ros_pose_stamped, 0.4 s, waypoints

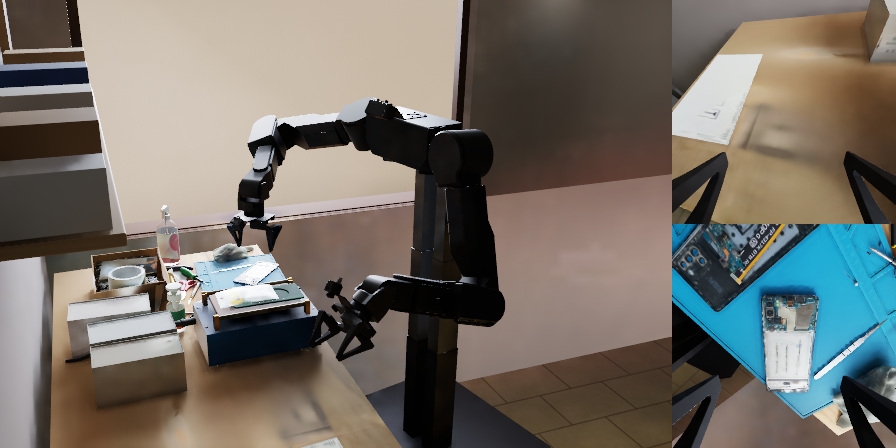R 441 -281 104, 2 2 -100, 58 -81 -1, 99. L 583 337 113, 85 11 -51, 3 -99 -17, 99. Base. Camera 1257 1421 853, -51 -79 -34, -84 54 0
right_pose: {position: {x: 0.4413, y: -0.2807, z: 0.1039}, orientation: {x: -0.952, y: -0.305, z: -0.015, w: 0.008}}
right_gripper: {position: 0.0994}
left_pose: {position: {x: 0.5825, y: 0.3372, z: 0.1129}, orientation: {x: -0.869, y: 0.028, z: -0.488, w: 0.081}}
left_gripper: {position: 0.0989}
base: {forward: 0.0000, left: 0.0000, turn_left: 0.000}

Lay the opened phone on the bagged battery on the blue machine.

right_pose: {position: {x: 0.4357, y: -0.2898, z: 0.0803}, orientation: {x: -0.951, y: -0.308, z: -0.001, w: 0.006}}
left_pose: {position: {x: 0.5826, y: 0.3362, z: 0.1125}, orientation: {x: -0.869, y: 0.030, z: -0.488, w: 0.079}}
base: {forward: -0.0004, left: -0.0004, turn_left: -0.001}
